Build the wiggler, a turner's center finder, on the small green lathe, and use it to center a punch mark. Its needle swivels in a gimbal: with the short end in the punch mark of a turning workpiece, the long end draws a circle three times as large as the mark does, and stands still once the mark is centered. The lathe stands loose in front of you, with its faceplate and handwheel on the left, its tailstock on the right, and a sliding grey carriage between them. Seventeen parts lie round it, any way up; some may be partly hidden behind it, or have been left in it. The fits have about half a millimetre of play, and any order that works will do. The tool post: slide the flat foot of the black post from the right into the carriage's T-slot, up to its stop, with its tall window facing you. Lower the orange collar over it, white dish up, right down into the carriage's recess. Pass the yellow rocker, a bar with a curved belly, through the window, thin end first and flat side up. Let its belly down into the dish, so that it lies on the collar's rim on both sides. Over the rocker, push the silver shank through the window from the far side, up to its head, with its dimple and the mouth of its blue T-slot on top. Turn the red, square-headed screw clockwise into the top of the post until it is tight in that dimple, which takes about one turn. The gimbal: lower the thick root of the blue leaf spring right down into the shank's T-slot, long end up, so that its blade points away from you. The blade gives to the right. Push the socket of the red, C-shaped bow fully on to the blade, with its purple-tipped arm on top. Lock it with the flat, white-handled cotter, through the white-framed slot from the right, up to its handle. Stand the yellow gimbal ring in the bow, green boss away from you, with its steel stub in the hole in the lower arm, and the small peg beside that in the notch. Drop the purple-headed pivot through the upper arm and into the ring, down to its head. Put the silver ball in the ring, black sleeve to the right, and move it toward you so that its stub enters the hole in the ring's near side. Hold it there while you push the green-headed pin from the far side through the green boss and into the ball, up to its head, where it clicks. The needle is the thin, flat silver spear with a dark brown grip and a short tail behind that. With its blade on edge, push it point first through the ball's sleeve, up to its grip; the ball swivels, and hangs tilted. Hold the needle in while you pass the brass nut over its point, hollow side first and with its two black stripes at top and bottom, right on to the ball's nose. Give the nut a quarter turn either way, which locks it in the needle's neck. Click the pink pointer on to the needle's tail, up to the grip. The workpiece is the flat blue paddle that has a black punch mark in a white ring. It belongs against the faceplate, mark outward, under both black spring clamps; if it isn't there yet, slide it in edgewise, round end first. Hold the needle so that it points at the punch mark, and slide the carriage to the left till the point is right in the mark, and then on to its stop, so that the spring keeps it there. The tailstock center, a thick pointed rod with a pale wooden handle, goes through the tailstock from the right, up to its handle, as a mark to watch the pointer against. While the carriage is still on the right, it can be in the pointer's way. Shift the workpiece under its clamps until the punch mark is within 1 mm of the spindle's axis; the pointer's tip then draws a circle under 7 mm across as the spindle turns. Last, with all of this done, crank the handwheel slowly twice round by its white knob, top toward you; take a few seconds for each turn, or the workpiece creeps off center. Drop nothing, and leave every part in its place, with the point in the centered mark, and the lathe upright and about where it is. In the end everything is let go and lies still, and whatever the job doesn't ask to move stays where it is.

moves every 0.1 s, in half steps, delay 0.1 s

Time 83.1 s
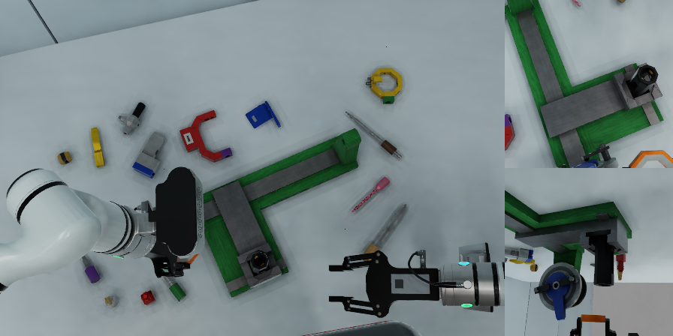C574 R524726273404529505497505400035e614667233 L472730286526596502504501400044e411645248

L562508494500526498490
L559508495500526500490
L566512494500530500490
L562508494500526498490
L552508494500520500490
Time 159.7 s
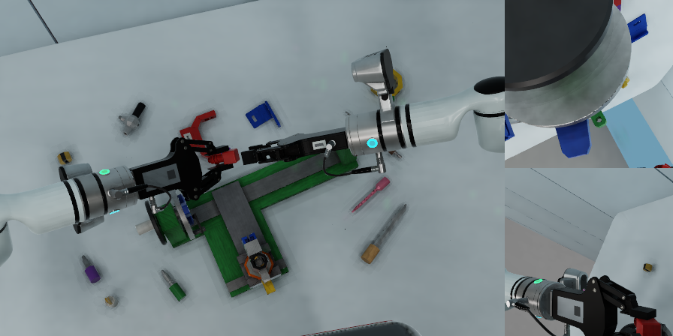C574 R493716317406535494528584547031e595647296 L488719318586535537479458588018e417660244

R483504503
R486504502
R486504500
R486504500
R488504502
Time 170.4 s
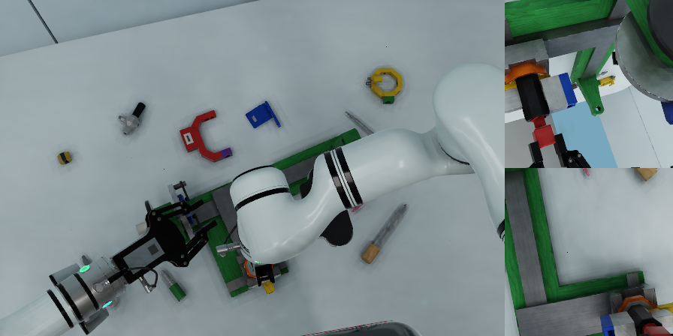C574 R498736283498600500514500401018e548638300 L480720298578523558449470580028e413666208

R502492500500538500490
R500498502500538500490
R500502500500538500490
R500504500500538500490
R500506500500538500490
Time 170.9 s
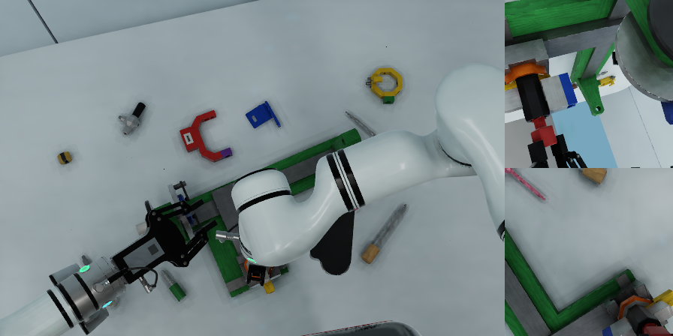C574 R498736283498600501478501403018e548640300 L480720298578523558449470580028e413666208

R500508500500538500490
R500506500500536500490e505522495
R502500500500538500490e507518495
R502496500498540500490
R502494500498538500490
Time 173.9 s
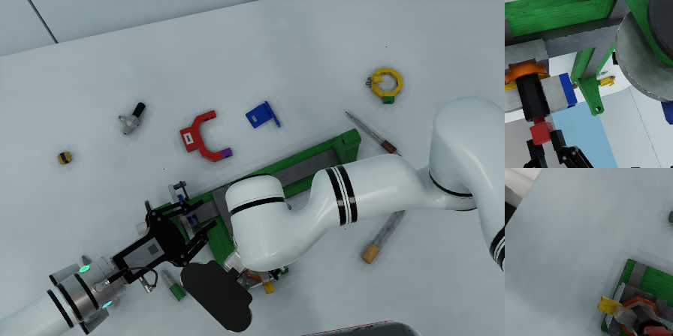C574 R499737284502600500432501574018e549651295 L480720298578523558449470580028e413666208

R502492498500538500490e499492504
R500498500500538500490e497492504
R500500500500536500490
R500504500500538500490
R500506500498540500490
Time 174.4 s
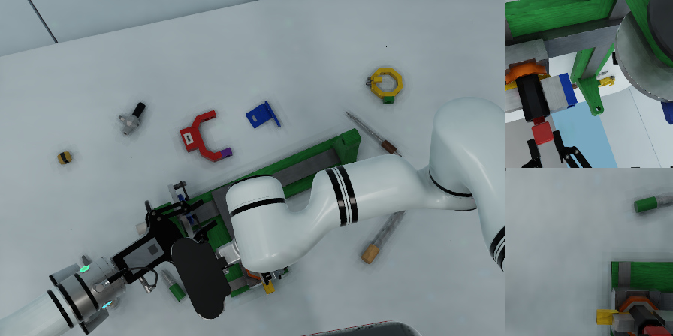C574 R499737283502600500466500594018e549652295 L480720298578523558449470580028e413666208

R502508500498540500490
R502506498500538500490
R502500498500538500490e500496502
R502494498500538498490e497490506
R502488500500538498490
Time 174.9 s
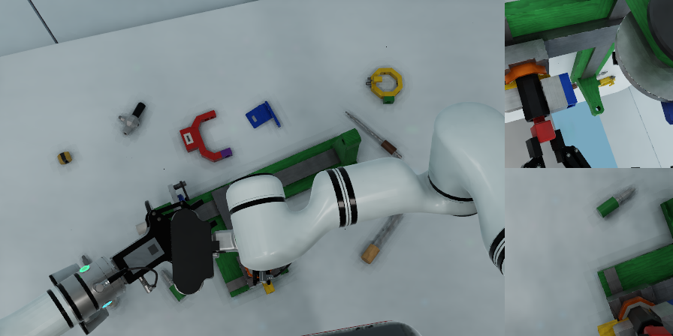C574 R499737283501600499499501600018e549653294 L480720298578523558449470580028e413666208

R500494500500538500490
R500500498498538500490
R502504498498538500490
R500504500500540500490
R500500500500500500490
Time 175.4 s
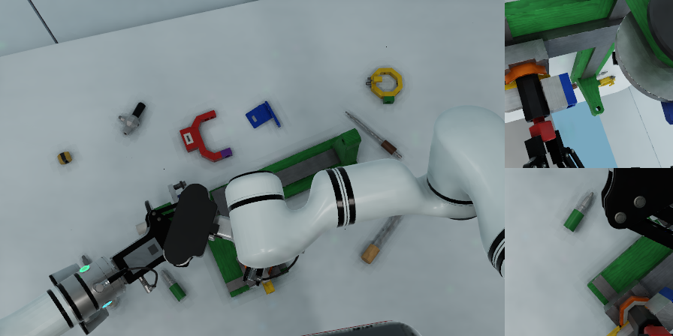C574 R499737283501600499538501592018e549654293 L480720298578523558449470580028e413666208

R500500500500500500490
R500500500500512500490
hold
R500500500500512500490
R500500500500522500490
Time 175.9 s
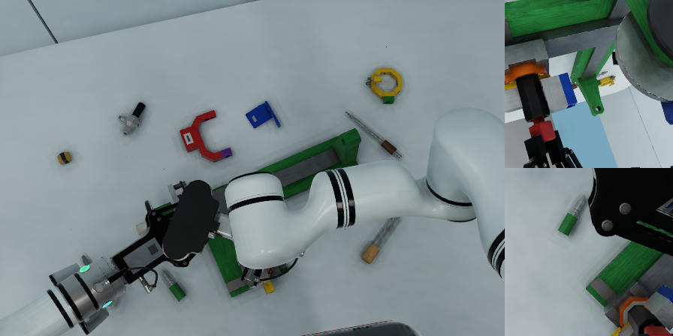C574 R499738283501600499541501591018e549655293 L480720298578523558449470580028e413666208

R500500500500500500490
R500500500500500500490
hold
hold
hold
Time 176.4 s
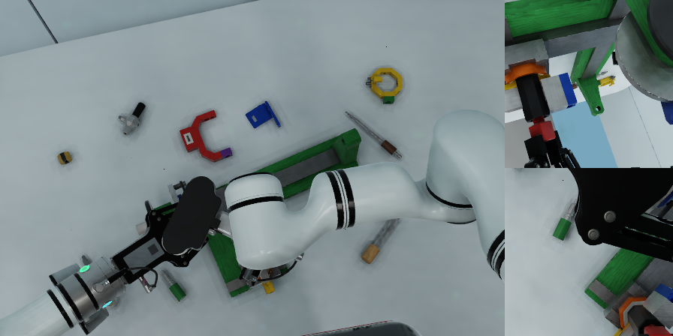C574 R499738283501600499544500590018e549655293 L480720298578523558449470580028e413666208

hold
R506500503
R510500504
R513500506
R500500500
R500500500500500500490
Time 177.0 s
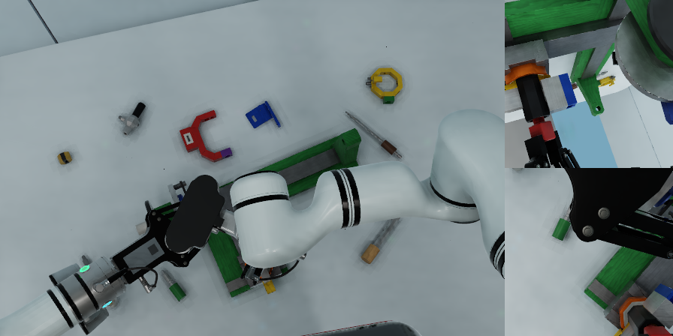C574 R499738283501600499545501589018e550656293 L480720298578523558449470580028e413666208

hold
hold
hold
hold
R504500503
R508500503
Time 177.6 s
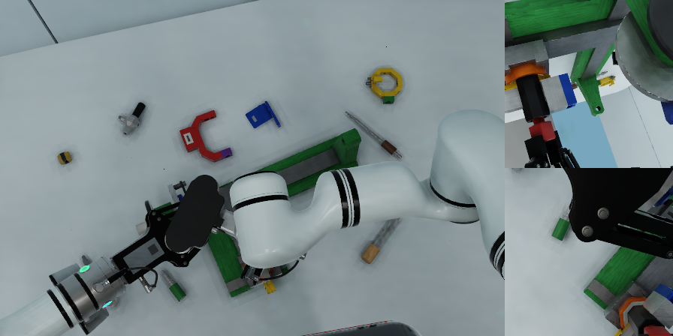C574 R499738283500600499545501589018e550655293 L480720298578523558449470580028e413666208

R510500504
R511500506
R513500506e508484513
R515500506e508482513
R517500509
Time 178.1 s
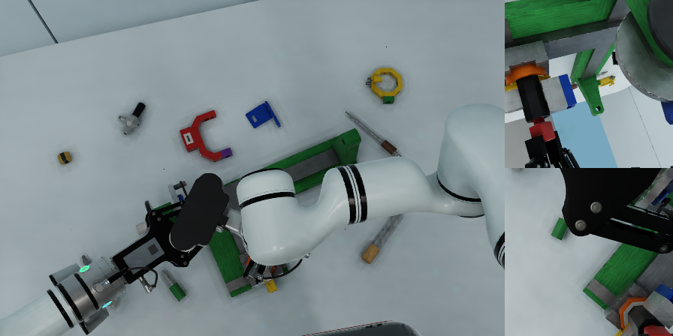C574 R500738284499600498545502589018e552655294 L480720298578523558449470580028e413666208

R515500506
R512500504
R508500503
R506500503
R506500503
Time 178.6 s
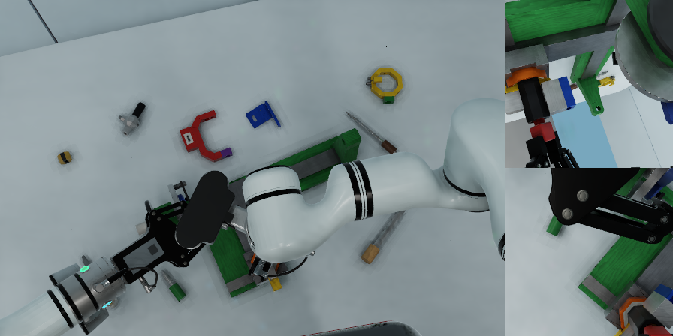C574 R502738284500600498545502589018e553654295 L480720298578523558449470580028e413666208

R506500503
R506500503
R504500503
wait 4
R502500500500500500514
R500500500500500500514
R500500500500500500511
R494500499
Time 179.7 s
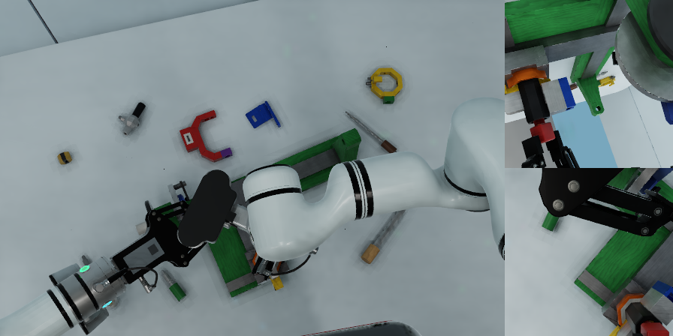C574 R503738285501600499545501589029e553654295 L480720298578523558449470580028e413666208

R494500497
R496500499
hold
hold
hold
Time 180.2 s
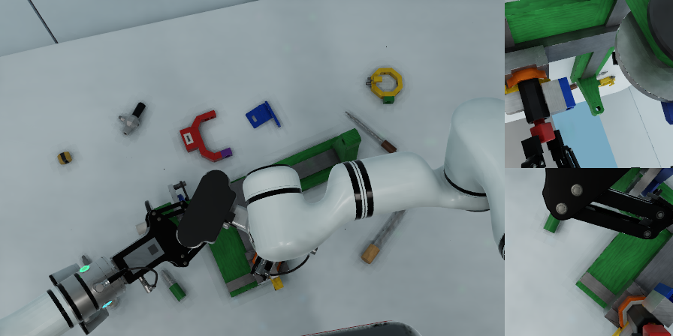C574 R503738285500600498545501589030e553653296 L480720298578523558449470580028e413666208

R499474504500496500500
R499446508502494500500
R497462530506480499500
R501490547509466497500
R499504555509466495491
R498506552509466497491
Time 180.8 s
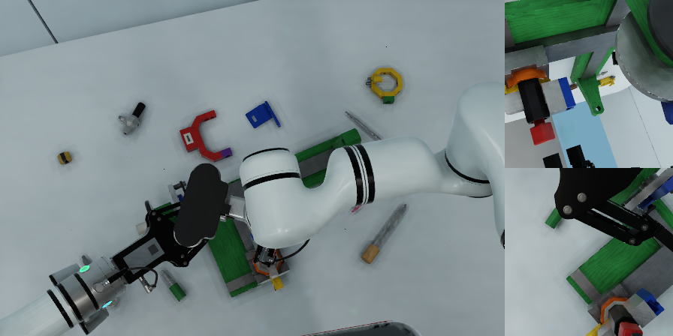C574 R503732292502600503524497597027e553648298 L480720298578523558449470580028e413666208

R498508552509466497489
R500508553511466498493
R497508554511466498500
R498508552509464497500
R498506552509466497500
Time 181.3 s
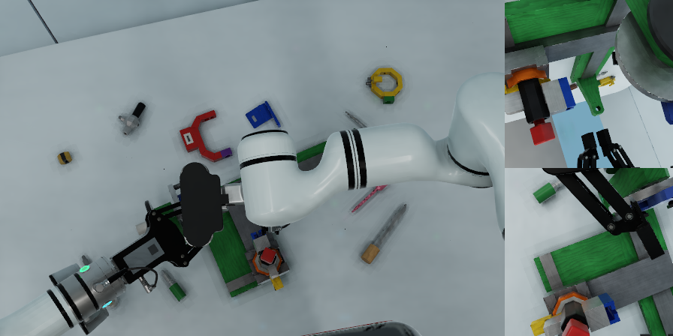C574 R502734305502599511488489599016e552645299 L480720298578523558449470580028e413666208

R498506550509466497500
R498508550509464495500
R498508548509466495500
R499506546509466497500
R499506544509464495500
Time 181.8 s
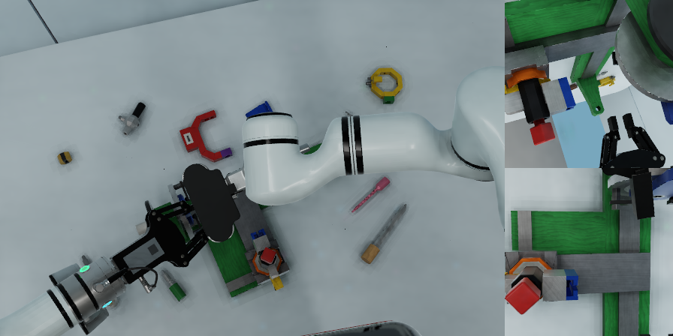C574 R501736316500598518455484588016e553643300 L480720298578523558449470580028e413666208

R501508543509466493500
R500508538509466493500
R500508536509466493500
R503506535509466493500
R503506533509466493500
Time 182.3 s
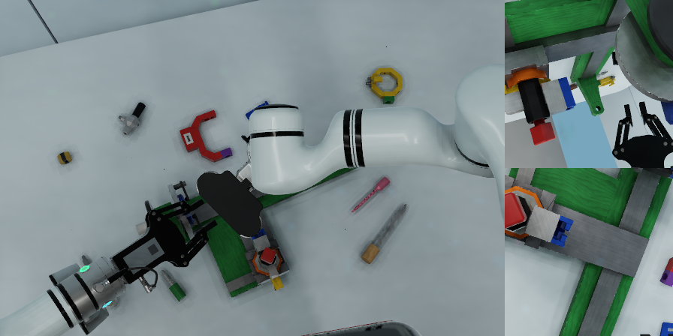C574 R502739326499597526427482566016e553643301 L480720298578523558449470580028e413666208

R503508533509466491500
R505510531509466491500
R504508527509466491500e508508499
R504508525508466491500
R505510521508466489500
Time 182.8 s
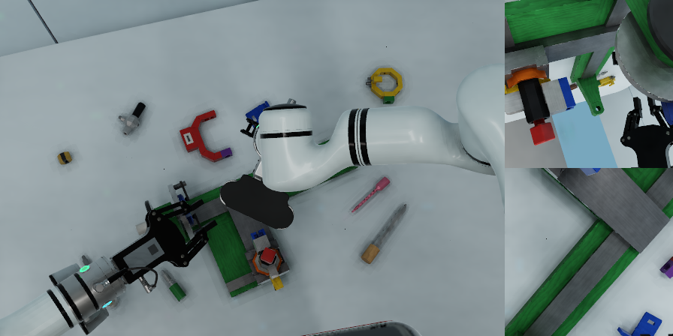C574 R503741333498594533410484540016e555643301 L480720298578523558449470580028e413666208

R505510519510466489500
R505508521510466489500
R505508519510466489500
R505508517510466489500
R506508515510466487500
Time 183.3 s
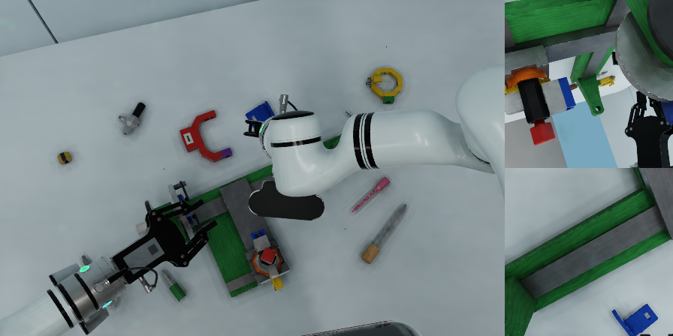C574 R504744338495591540400493504016e556643301 L480720298578523558449470580028e413666208

R506508515510466487500e513516496
R506508513510466487500e519522495
R509512508510468487500
R506508501505482493500
R501506504505484495500
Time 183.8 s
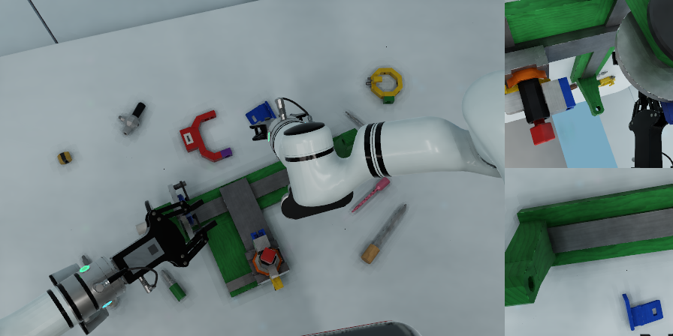C574 R506745341493588546403504477016e559646301 L480720298578523558449470580028e413666208

R502506512508474491500e517516497
R505506509505480493500e521520495
R507508505505482493500
R505510505508474491500
R503506507505480493500
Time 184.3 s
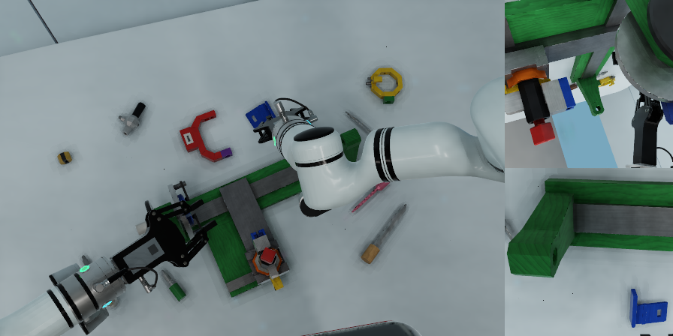C574 R506747343489586549410513458016e562648300 L480720298578523558449470580028e413666208

R505502505503492496500e513514496
Re511514496
R505504497
R499502496
R499500496
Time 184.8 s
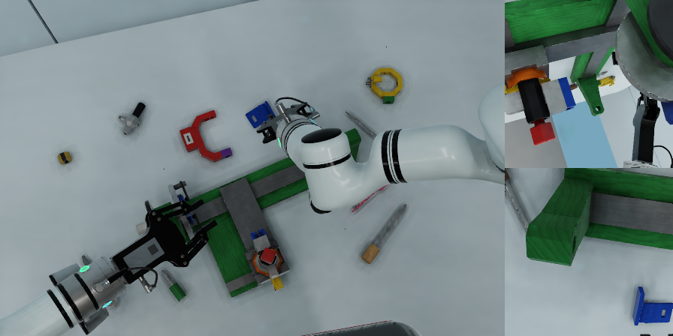C574 R507747344488585551413516453016e564650300 L480720298578523558449470580028e413666208

R498500498
hold
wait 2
R502526502
R505550505
R506542499
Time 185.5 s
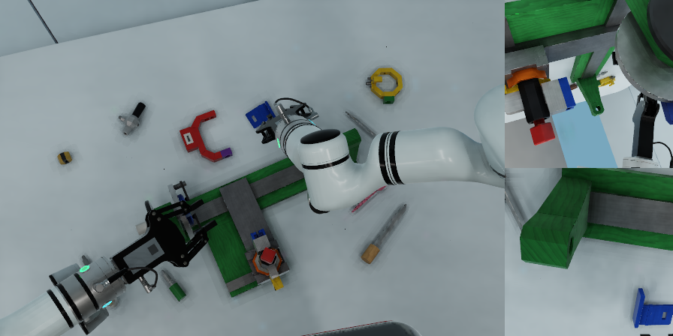C574 R507750345488585551413516453016e563651299 L480720298578523558449470580028e413666208

R502536498e501534480
R502538502e500538476
R509542497
R503524496
R500518502
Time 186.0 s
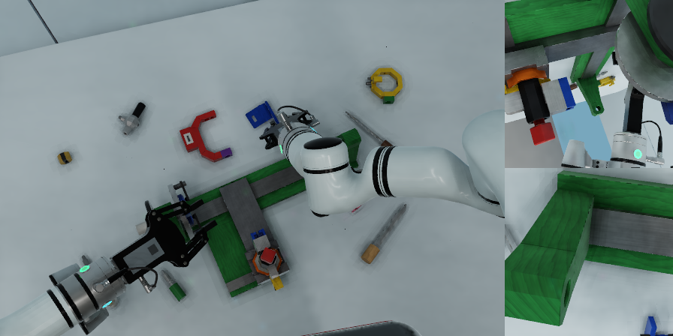C574 R508759346488586551413516453016e562658294 L480720298578523558449470580028e413666208

R499518506
R499518504
R498514502
R498514502
R497514504
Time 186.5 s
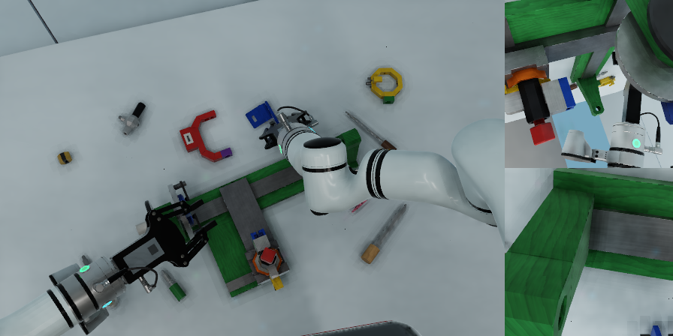C574 R508763347488586551413516453016e560660292 L480720298578523558449470580028e413666208

R497514506
R497510506
R498504502
hold
R498500500498500500484
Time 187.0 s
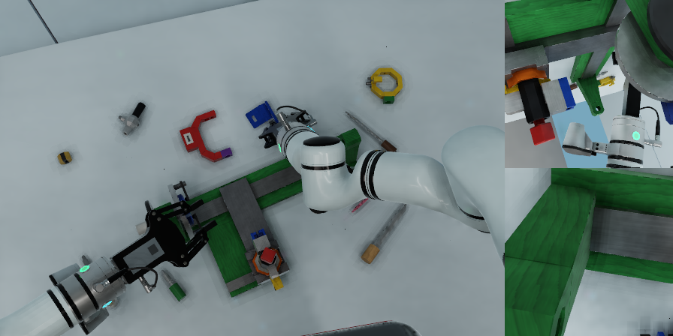C574 R508765348488586550413516453016e558661291 L480720298578523558449470580028e413666208

R498500500498500500484
R498500502500500502494e503506496
Re505508495
R503504496
hold
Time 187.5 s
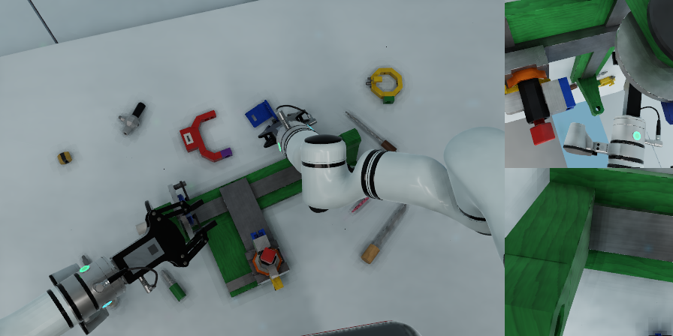C574 R508766348488586550413515453004e558662291 L480720298578523558449470580028e413666208

hold
hold
hold
hold
hold
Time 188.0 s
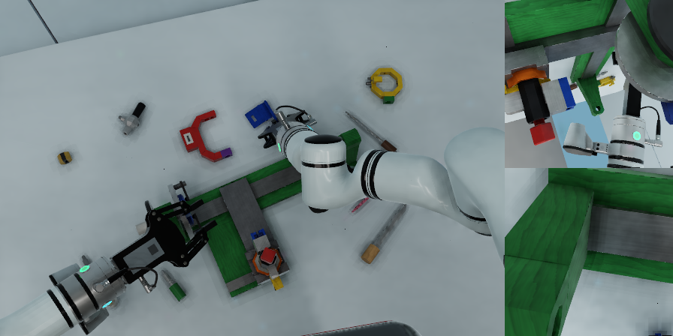C574 R508766348488586550413515453004e559661291 L480720298578523558449470580028e413666208

R501472494498502500497
R500444490496504501497
R500446488487512506497
R505462483478522511497
R500472476476524512497
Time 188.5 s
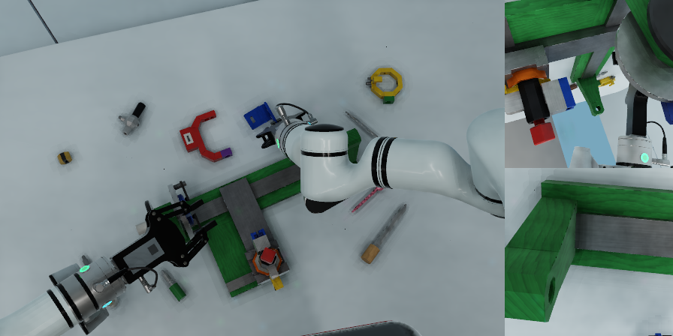C574 R507758344488589543410508458004e562658295 L480720298578523558449470580028e413666208

R500476476476522510497
R498480475474522510497
R498480475474524512497
R500480476476526512497
R502480476476524510497
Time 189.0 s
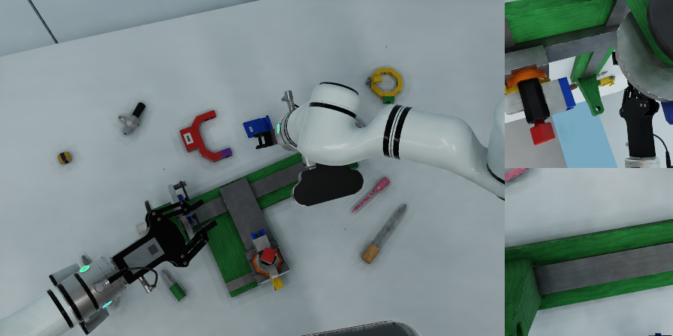C574 R505752335484596522403488481004e565654298 L480720298578523558449470580028e413666208

R500482472474524510497
R500482474474524512497
R500482474474524512497
R502482474474524510497
R500482474474524510497
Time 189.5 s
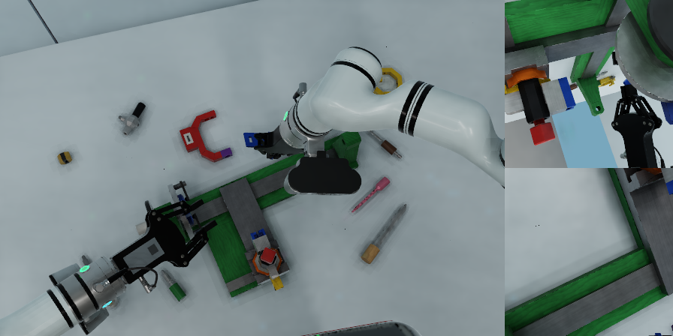C574 R504748327477597504403477503004e568653298 L480720298578523558449470580028e413666208

R500482474474524510497
R500482472474524512497
R500482472474524512497
R502484472472524510497
R500484474472524510497
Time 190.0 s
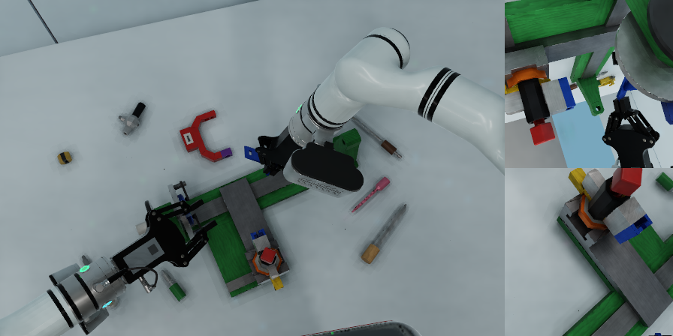C574 R503742318465592484410471532004e573654297 L480720298578523558449470580028e413666208

R498482473474524512497
R500482472474524512497
R500484472474524510497
R499484471474524510497
R499482471474524512497
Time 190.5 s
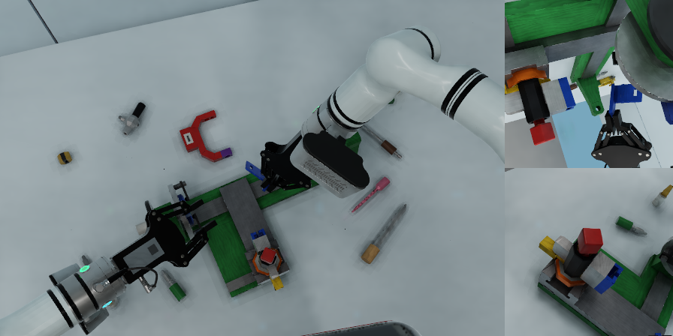C574 R501738310451582472422473557004e578657295 L480720298578523558449470580028e413666208

R499482471472524512497
R499482471472524512497
R499482469474524512497
R499482467474524512497
R499482469472524512497
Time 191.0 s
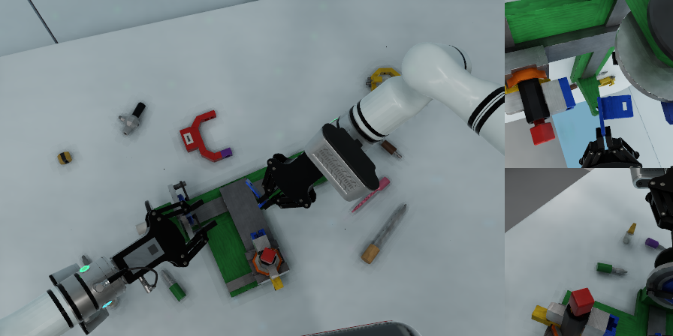C574 R500732302435568466440482578004e585663289 L480720298578523558449470580028e413666208

R497484471472524512497
R495484469474522512497
R497490479485514508497
R498492486487512506497
R496488487485514506497
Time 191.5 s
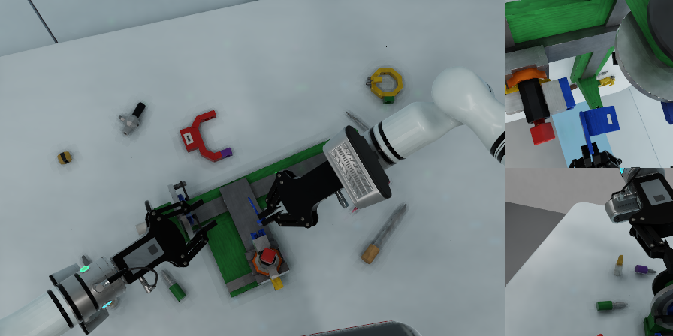C574 R499729296425557465453493588004e590667283 L480720298578523558449470580028e413666208

R496490485487514506497
R496492489491510507497
R499502494493506503497
R498510498
R498514498498502502497
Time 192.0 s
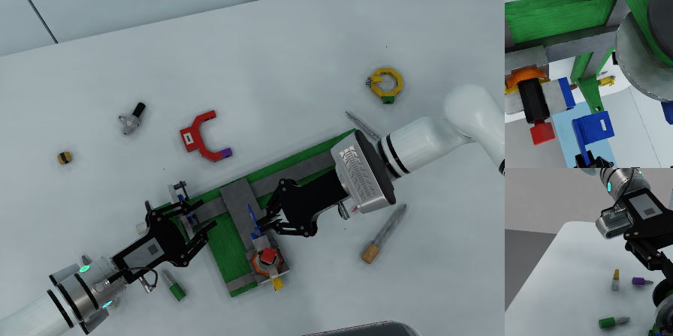C574 R498728293421551466461499592004e593670278 L480720298578523558449470580028e413666208

R498512500
R498506500
hold
hold
hold
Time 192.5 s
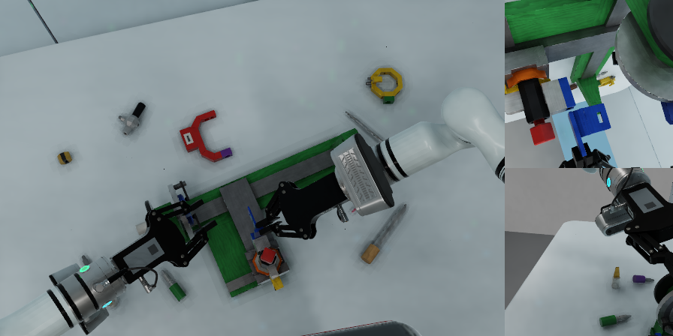C574 R498730293420550467461500592004e591671278 L480720298578523558449470580028e413666208

hold
R500500502496500501497
R502502502494498501497
hold
hold
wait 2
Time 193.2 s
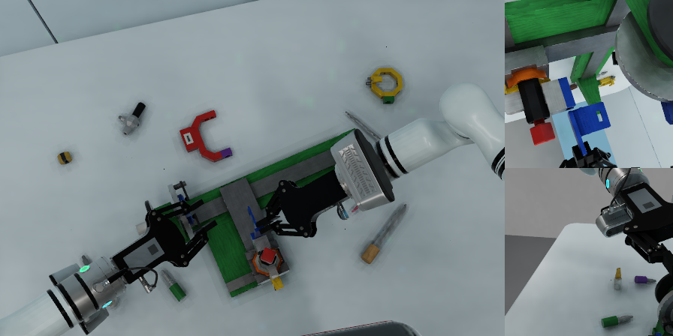C574 R498730293420549465461502592004e590670279 L480720298578523558449470580028e413666208

R500502500
R500504500
R500506500
R500506500
R498506500
R498506500
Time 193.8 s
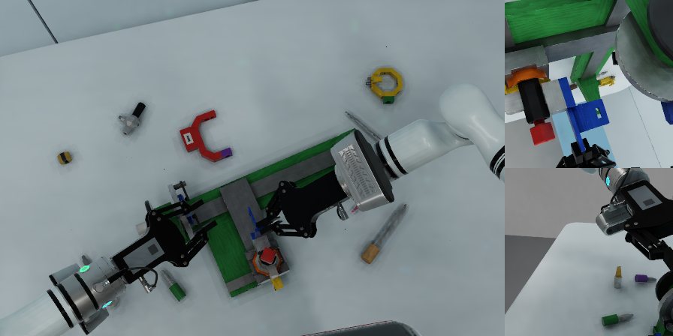C574 R498731293420549465461502592004e589670279 L480720298578523558449470580028e413666208

R500508500
R500512500
R500514500
R500516500
R500510500
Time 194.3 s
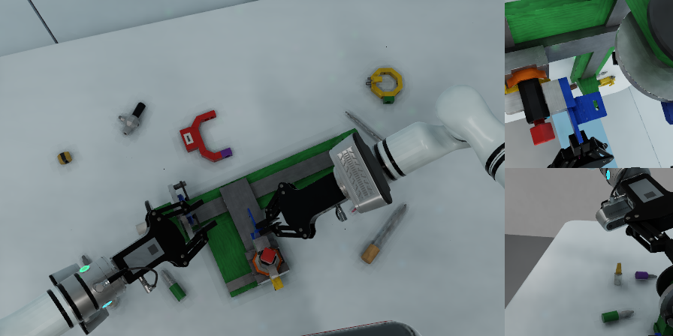C574 R498734293420549465460502592004e587671280 L480720298578523558449470580028e413666208

R500510500
R500512500
R500510500
R500512500
R500516500
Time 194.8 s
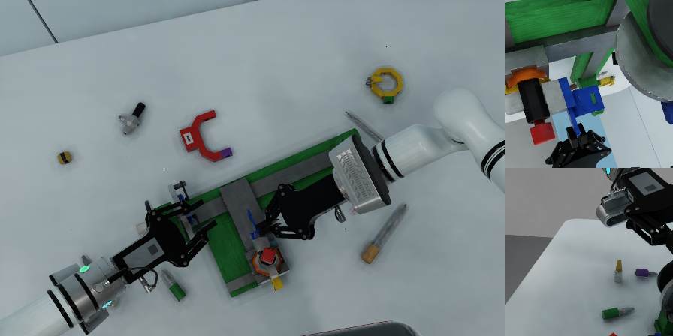C574 R498736293420548464460502592004e585671280 L480720298578523558449470580028e413666208

R504514499
R500500500500500500497
hold
hold
hold
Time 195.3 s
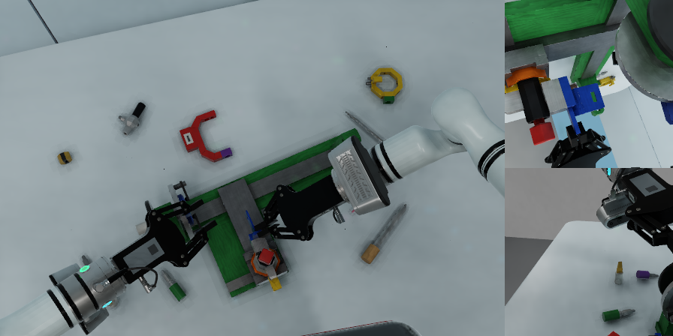C574 R498736293419547464460502592004e584671280 L480720298578523558449470580028e413666208

R502504500
R500506500
R500506500
R500508500
R502512498
R506516499
R500500500500500500497
